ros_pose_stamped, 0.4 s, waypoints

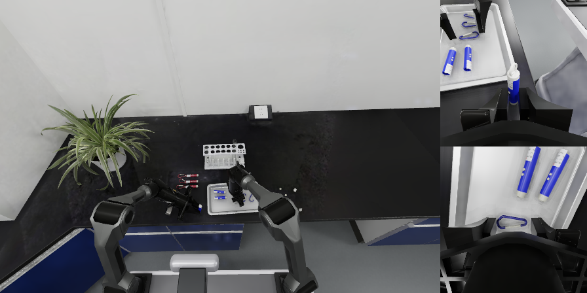R 369 -102 24, 3 1 -100, 95 31 3, 48. L 295 71 44, -17 -75 -65, -98 16 6, 12. Camera -56 -58 921, 63 2 -77, 0 -100 -3
right_pose: {position: {x: 0.3690, y: -0.1015, z: 0.0243}, orientation: {x: 0.588, y: 0.809, z: 0.014, w: 0.010}}
right_gripper: {position: 0.0479}
left_pose: {position: {x: 0.2950, y: 0.0706, z: 0.0439}, orientation: {x: 0.597, y: -0.683, z: 0.249, w: 0.340}}
left_gripper: {position: 0.0121}

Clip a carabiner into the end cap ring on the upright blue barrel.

right_pose: {position: {x: 0.3827, y: -0.0984, z: 0.0433}, orientation: {x: 0.547, y: 0.836, z: 0.030, w: 0.024}}
right_gripper: {position: 0.0370}
left_pose: {position: {x: 0.2951, y: 0.0709, z: 0.0440}, orientation: {x: 0.596, y: -0.683, z: 0.249, w: 0.339}}
left_gripper: {position: 0.0000}
